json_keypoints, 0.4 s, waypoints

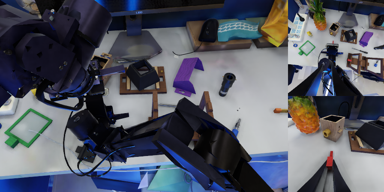R 501 20 16, 92 -10 -39, -10 -99 0, 12. L 385 36 263, 57 -2 -82, -3 -100 1, 21. Camera 71 -12 607, 59 -15 -80, -25 -97 0
{"right": {"points": [391.4, 31.7, 63.2, 502.9, 35.8, 16.3, 499.7, 4.5, 16.4]}, "left": {"points": [316.1, 38.5, 361.7, 384.4, 15.5, 263.6, 385.5, 56.3, 263.3]}}

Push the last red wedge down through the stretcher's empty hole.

{"right": {"points": [260.8, 18.9, 152.6, 364.7, 24.6, 92.0, 360.3, 6.1, 86.0]}, "left": {"points": [316.1, 38.2, 361.8, 384.3, 15.2, 263.6, 385.4, 56.1, 263.3]}}
